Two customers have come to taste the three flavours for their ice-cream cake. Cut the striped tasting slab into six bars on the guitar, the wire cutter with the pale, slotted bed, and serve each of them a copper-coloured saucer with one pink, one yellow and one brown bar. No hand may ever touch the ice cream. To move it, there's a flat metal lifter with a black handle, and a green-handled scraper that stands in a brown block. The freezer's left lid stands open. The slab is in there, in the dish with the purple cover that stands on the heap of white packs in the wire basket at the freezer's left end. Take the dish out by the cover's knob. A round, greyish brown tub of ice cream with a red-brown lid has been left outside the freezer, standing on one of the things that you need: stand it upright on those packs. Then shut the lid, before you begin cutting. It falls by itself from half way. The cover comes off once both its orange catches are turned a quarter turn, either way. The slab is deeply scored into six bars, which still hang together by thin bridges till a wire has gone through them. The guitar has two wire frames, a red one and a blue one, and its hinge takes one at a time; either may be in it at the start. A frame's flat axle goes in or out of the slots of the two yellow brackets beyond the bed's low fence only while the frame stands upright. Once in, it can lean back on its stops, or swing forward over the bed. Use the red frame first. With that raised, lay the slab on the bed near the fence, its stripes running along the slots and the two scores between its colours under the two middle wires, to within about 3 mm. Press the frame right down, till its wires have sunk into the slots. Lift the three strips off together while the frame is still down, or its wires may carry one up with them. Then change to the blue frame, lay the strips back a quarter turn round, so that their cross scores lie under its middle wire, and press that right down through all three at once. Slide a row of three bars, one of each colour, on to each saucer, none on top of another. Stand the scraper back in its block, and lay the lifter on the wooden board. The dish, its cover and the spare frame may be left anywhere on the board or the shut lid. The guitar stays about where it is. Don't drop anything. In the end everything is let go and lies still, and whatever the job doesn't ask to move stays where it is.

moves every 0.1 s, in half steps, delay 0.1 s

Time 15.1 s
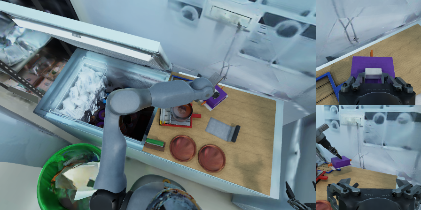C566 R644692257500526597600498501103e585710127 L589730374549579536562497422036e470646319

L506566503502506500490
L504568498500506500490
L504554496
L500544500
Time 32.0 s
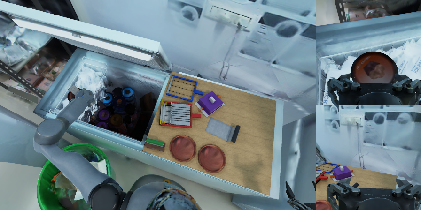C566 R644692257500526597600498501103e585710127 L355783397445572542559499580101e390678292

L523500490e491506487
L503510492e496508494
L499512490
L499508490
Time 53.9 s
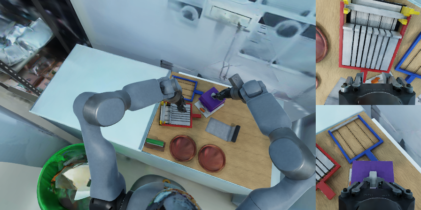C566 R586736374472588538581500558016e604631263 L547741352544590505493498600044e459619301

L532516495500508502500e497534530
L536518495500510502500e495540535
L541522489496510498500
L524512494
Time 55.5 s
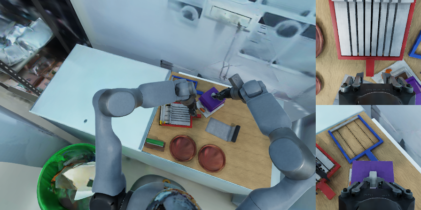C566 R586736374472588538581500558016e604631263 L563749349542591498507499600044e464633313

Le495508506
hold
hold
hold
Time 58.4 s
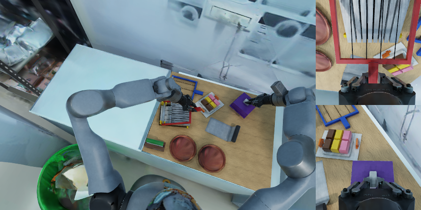C566 R636740365469588536575500566016e618650262 L559731348569572494509500600022e436640313

R527522492 L476458502501500484490
R520520496 L472460500501502484490
R516524497 L460450501498502480490
R515530493 L454446504498500478490
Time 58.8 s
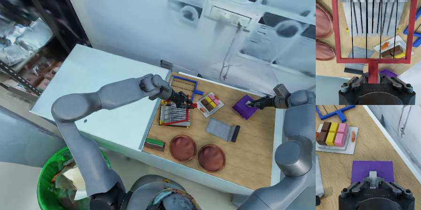C566 R641745364469588536575500566016e619654263 L552722348578562493509500600022e423643308

R510532495 L452452504500500478490
R504532498 L446452504498500476490
R500524498 L464468503499500484490
R500510498500500502524 L462474503501500486490
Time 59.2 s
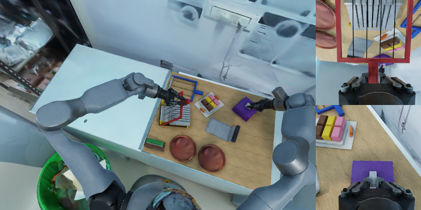C566 R642750363469588535575500566016e620658263 L542713350587549492509501600022e409648302

R500504500500500502524 L450468504500500480490
R504504498500500500520 L436466507498500480490
R502506498500500500506 L436474505499500484490
R507486489 L434478507499500488490
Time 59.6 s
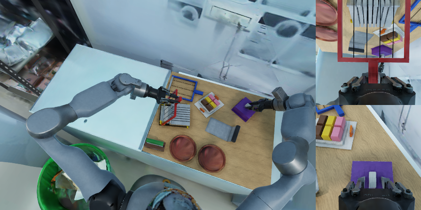C566 R642751363469588536575500566038e620658263 L531707350592538492509500600022e400654297

R514466481 L432482508499500490490
R522452478 L431488510501500490490
R520454476 L431492510501500490490
R511478485 L437498509499500492490
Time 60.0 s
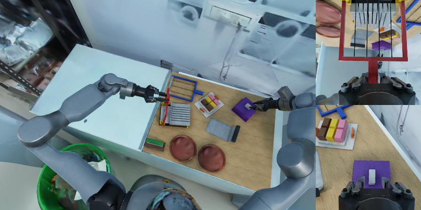C566 R645743360468588536575499567039e621655261 L518704351595530491509500600022e392660290

R503496494 L441500509499500492490
R500508494 L449504508499498492490
R500508494 L454506508500498494490
R501508494 L474502504500500498524
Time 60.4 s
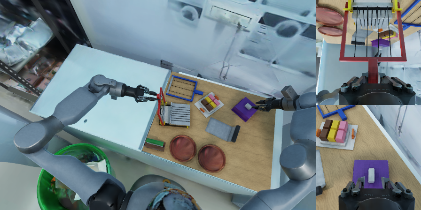C566 R646740360468588536575499566039e621653260 L506704353597524491509500600022e387664286

R502504496 L490500503500500500524
R502504498 L498500500500500500521
R502504498 L500500500500500500506
R502504498
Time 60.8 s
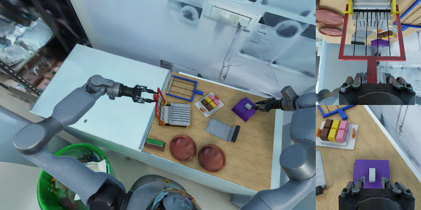C566 R646741359468588536575500566039e621653260 L504705353597524492509500600044e387665285

R502504498
R502504498
R502504498
R502502498 L484496501
L472492502
L468492505
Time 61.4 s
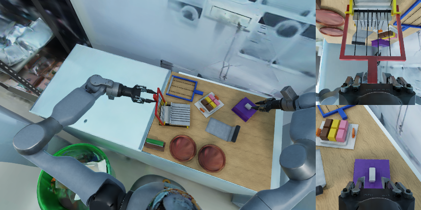C566 R646741359468588536575500566039e621653260 L502704353597524491509501600045e386666284

L482496503
L486496503
L486496501
L484496501
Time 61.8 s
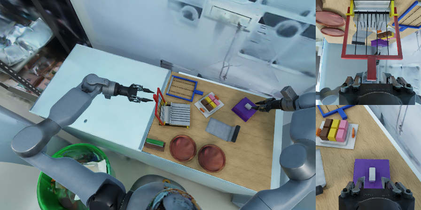C566 R646741359468588536575500566039e621653260 L498703354597524491509500600045e385667282

L486498501
L488498501
L490498501
L490498501
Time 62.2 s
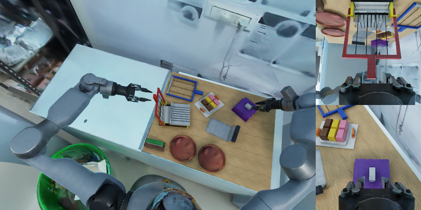C566 R646741359468588536575500566039e621653260 L496703354597524492509500600045e384667281

L490498501
L492498501
hold
hold
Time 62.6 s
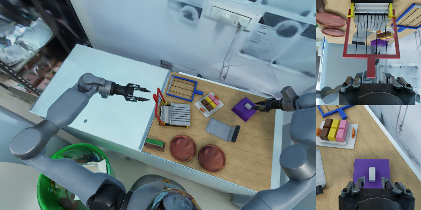C566 R646741359469588536575500566039e621652259 L494702354597524492509500600045e384667281

hold
R495500488507488491500 L493514491497506516500
R488498475515476485500 L488528481495510533500
R475496468517472485500 L489522469497510534500
R471500466517472485500 L488524457497510534500
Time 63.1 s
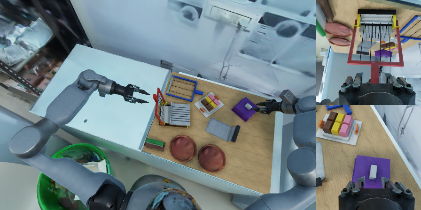C566 R646741356472588539567489573039e623646254 L492707351592538487512505599045e385665282

R469502464517470485500 L491524441495512535500
R471502464517470485500 L494522432497514532500
R471502464517472485505 L500522428499514530500
R471502464517472485505 L504526427500512528500
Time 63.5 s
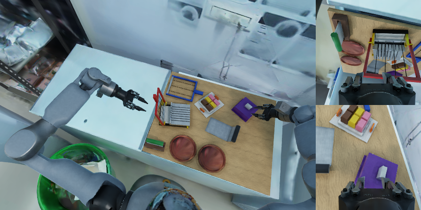C566 R642741349475586545547470583040e624636244 L489712340578559479518511598045e384662280

R469502464515472485505 L510530431502512524500
R471502464517472485500 L516534432502512522500
R471502466517470485500 L523544440506510520500
R471506464517470487500 L528546446509510515500
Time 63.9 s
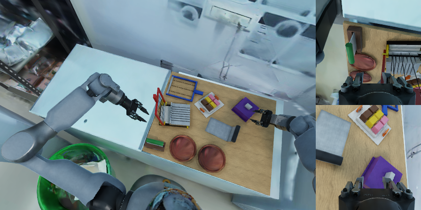C566 R638742342477583551524455586045e624630236 L491719328564573475522513597045e384661279

R471504466517472487500 L528550446509506507500
R473506462517472485500e521500442 L526550448510504503500
R469506464519472484505e527508438 L515550441510504499500e480536472
R469504468519472488505 L511544435510504497500e473558460
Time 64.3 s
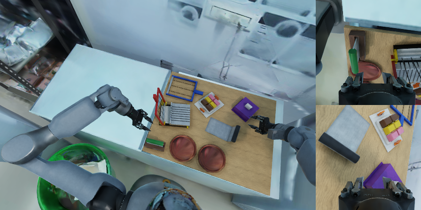C566 R635744335476580556499442582045e626628227 L496730319560578480524507597045e382665276

R469504468517472487500 L504536429510502495500
R473504468517472487500 L500528428509500493500
R471506466519472486500e525524440 L502512452506502496500
R473508466519472486500e527530438 L506500477
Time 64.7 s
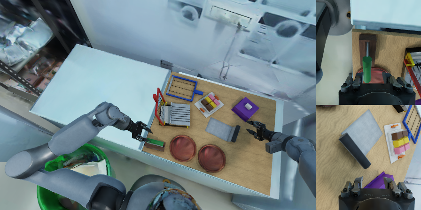C566 R630745328473575560475434571049e631631216 L495737307562577485524500597045e377682266

R473508468519472486500 L502498498
R473506470519472486500
R477506470517476489500
R480506476515480491500
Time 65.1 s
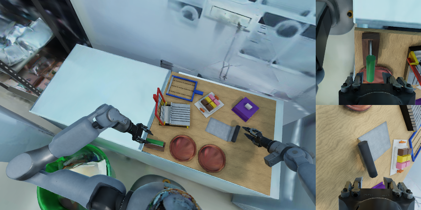C566 R626748321468570564454430554049e635637205 L496737306562577485524499597045e376684265

R484504481513484491500
R489500491506492496500
R491500493504492498500e498498498
R491500491508490495500
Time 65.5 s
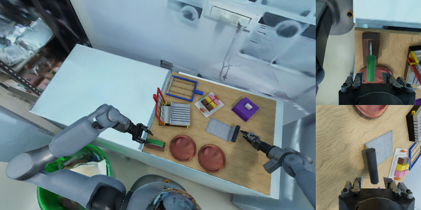C566 R624749317465567566445429544049e637640200 L496737306562577485524499597045e376684265

R495504490506492496500
R491502493506494498500
R491500493506494498500
R491502491504492498500
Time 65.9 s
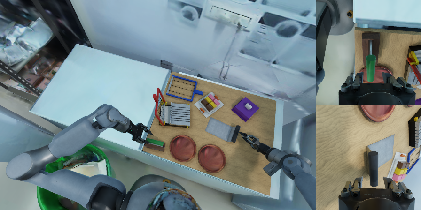C566 R623750315464566566440429537049e637641199 L496737306562577485525499597045e376684265

R494500495504492498500
R496500496504496498500
hold
R498498500
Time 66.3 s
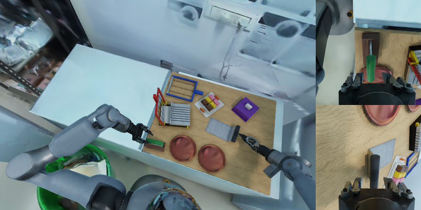C566 R622751314463565566437430533049e637642198 L496737306562577485525499597045e376684265

hold
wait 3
R485512513 L509518491
R470526525 L519536484
R468536527498500502489 L522544478496502500491
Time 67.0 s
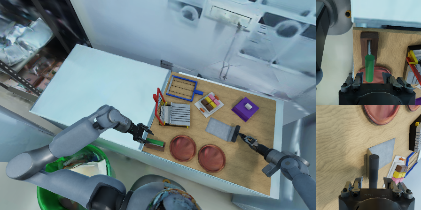C566 R620752316463564567437429533049e638642199 L497739306562577486524498597045e376683265

R472534526498500500489 L525542484496502500491
R489520517500500498460 L513526491498500500460
R496508504500498500460 L499512492498500502462
R500502500500500500472 L498504496498500500475
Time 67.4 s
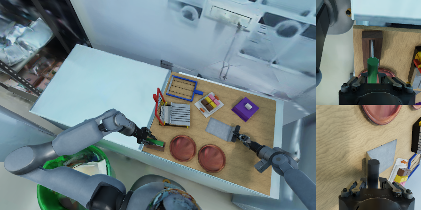C566 R616757320462564567437429533026e639645205 L501745303563577485525498597023e378677269

R500502500500500500477 L498504498498500502478
R500500500500500500477 L498504498498500502478
R500502500498500500477 L498504498498500500478
L498504498
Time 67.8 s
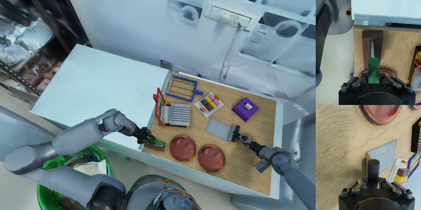C566 R616757320462564567437429533024e639645205 L501745303562577485525499597022e378677269

L498504498
L496504498
L496504498
R500486498 L498494498
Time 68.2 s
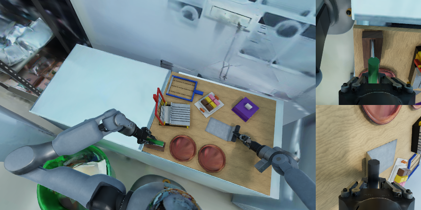C566 R616757320462564567438429533024e639645205 L501745303563576485525499597022e378677269

R500472498 L498486498
R498460502 L500478500
R496456504 L500476500
R496472502 L500478500
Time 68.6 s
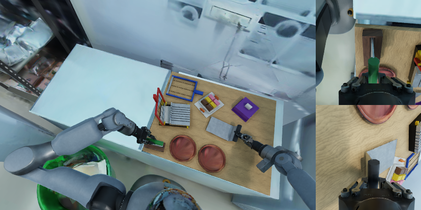C566 R617752320462565566437430534024e638643203 L501742303562577484525500597022e377677269

R498488502 L502482500
L502486500
R498496502 L500492500
R498496502 L500492500
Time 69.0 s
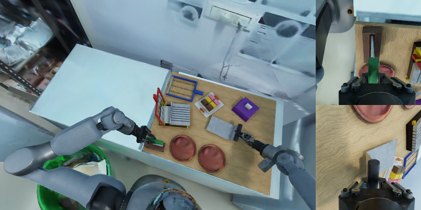C566 R616750320462565566437430534024e637641202 L501739303562577484525500597022e377678268

R498496502 L500488500
R498496502 L500486500
R498496502 L500488500
L500492500
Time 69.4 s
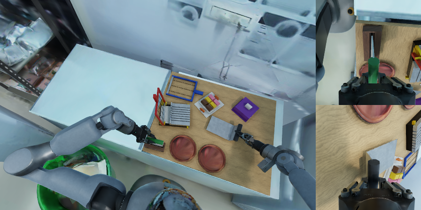C566 R616750320462565566437430534024e637641202 L501737303562577484525500597022e377678268

L500496500
hold
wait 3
R504496506500514498490 L519482516502496502490
R509492513500526496490 L541468531506492501490
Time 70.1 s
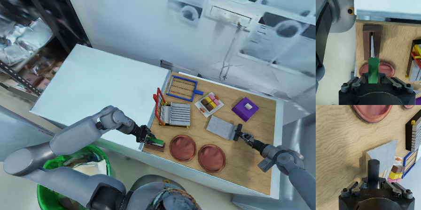C566 R617749321464565567438430535024e637641202 L502735303562577484525500597022e378676269

R500496506498516498490 L524480526506494503490
R500498504498516498490 L526486524504492504490
R511498507498526496490 L541478537506490501490
R505496510498530498490 L548476542508490503490
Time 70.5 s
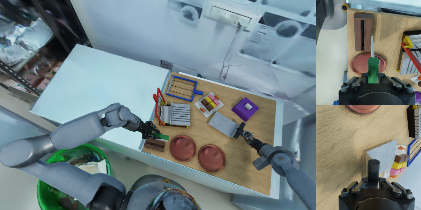C566 R619748323477566572443431545024e636639201 L509730309562578491519496598022e382663276

R503498510498530498490 L550480544506486503490e550416540
R501498514500528496490 L550486546506486501490e553420538
R499502516500528498490 L550490550508486501490
R495506506498516500490 L550494550506486501490
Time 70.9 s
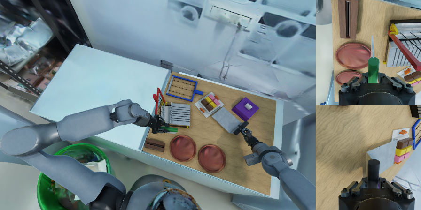C566 R621747327495566575454432557024e636637202 L521725318562579501509492599022e392647284

R492506499 L550496550504486502490
R500504498 L547500554504486502490e563448533
R502504498 L547502556504486500490e565450531
R502504498 L543504561504484500490
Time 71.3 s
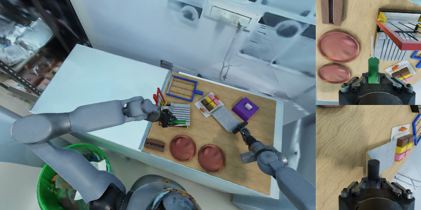C566 R620747327498567574457433560024e636637203 L531724327561579509499489599022e404638291

L543506561504484500490
L545504560502486500490
L543504561502486498490
L542504565502484498490e558482525
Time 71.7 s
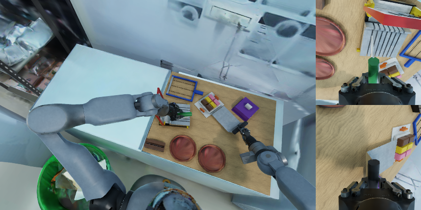C566 R620747327498567574457433560024e636637204 L541725339560578517489487598022e416633298

L539506563502484498490e562482525
L538506567502484500490
L538508567500484498490
L540504567500486498490
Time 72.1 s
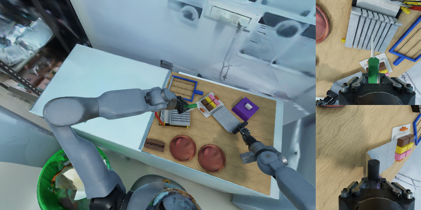C566 R620747327499567574457433560024e636637204 L549726351559577524477487597022e428630303

L538504567500484498490
L540504567500484498490
L540506565498484498490
L542506565498484496490
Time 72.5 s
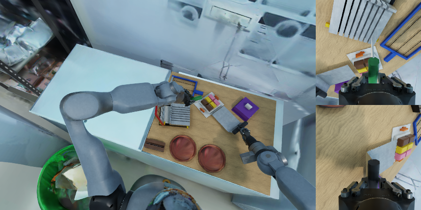C566 R620747327499567574457433560024e636637204 L558727363557577529467489594022e439632309

L542506567500484496490
L544510565498482496490
L545510562496482496490e566514517
L525506538498490498490e543504508
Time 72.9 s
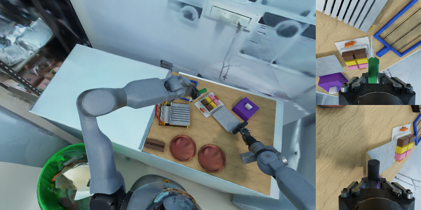C566 R620747327499567574457433560024e636637204 L567729374555576534456493589022e449635313

L521506536500490500490
L527512536498486498490
L531512532498488498490
L516506523498494500490
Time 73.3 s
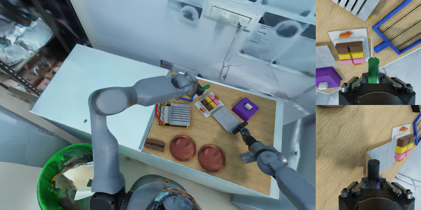C566 R620747327499567574457433560024e636637204 L573731381553576536449495586022e458637315

L514504519500494500490
L517506515498492498490
L519510510498494498490
L513508513
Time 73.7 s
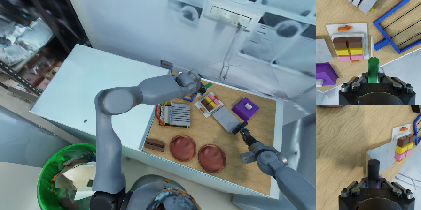C566 R620747327499567574457433560024e636637204 L576732384552577538445497583022e463639316

L511506513500496500490
L511504509
L509504507500496500490e505516508
L507504509e503518508
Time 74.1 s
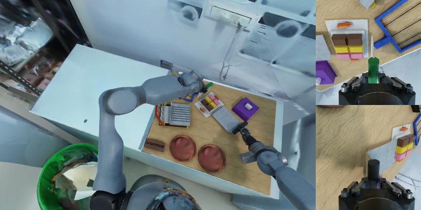C566 R620747327499567574457433560024e636637204 L579733385551577539443497582022e465641317

L507506507498496498490
L505504510
L504504504
hold
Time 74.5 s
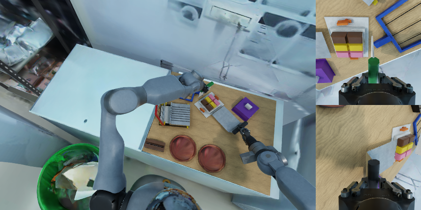C566 R620747327499567574457433560024e636638204 L580733386551577539441498581022e466643318

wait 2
R496510504 L504510498
R493520507 L507520493
R491520511 L509524487
R491516513 L509526485
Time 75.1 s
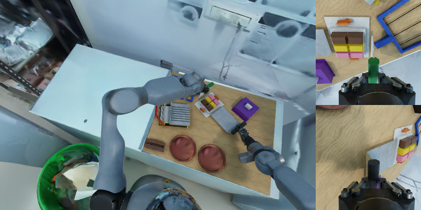C566 R619750327499567574457433560024e636638206 L581735386551576539441498581022e467644318

R493508515 L509526485500502500490
R493502515 L507526485
R497496510 L512518479e499518508
R499496506 L518508470e500516506
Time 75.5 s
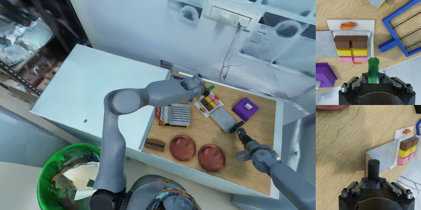C566 R618752329498567574457433560024e636639210 L583740383551576539441498581022e468646319

R500496504 L523502462
R500496504 L523502464
R500496504 L525502462
R500496504 L525500462
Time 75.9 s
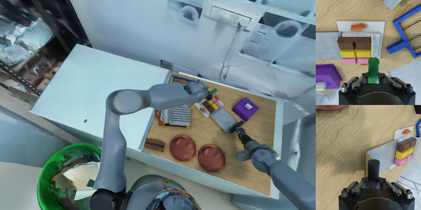C566 R618752330498567574457433560024e636639210 L587741377551577539441498581022e469648320

R500496504 L525500464e504514504
L525498464e504518506
L523504462
L523504462
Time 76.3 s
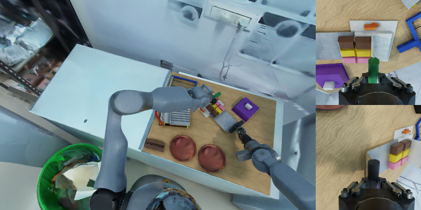C566 R618752330499567574457433560024e636639210 L591740371551576540441498581022e471649320

L525504460
L523502462
L523502464e506520505
L525502462e507526507
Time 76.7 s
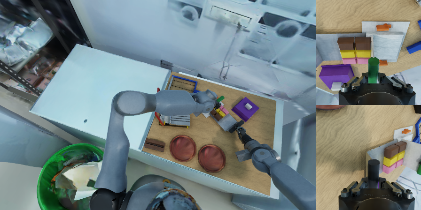C566 R618752330499567574457433560024e636639210 L596740364551576540441498581022e473650320

R502492498 L509496483
R504486496502498500490 L493486507
R503482494 L489466517
R501486494502500502490 L493454515
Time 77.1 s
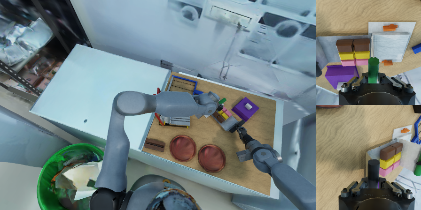C566 R618750330498567574456433559024e636639209 L597739362551577538442498581022e473652320

R500488496 L500456506
R500496496 L500466504
L498472502e492498501
L498476504e492498501
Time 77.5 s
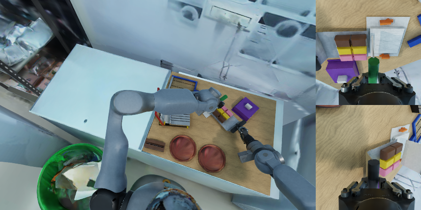C566 R619748329498566575456432559024e636638206 L596731363551577538442498581022e472648319

L500482504
L500486502
L500484502
L500486500
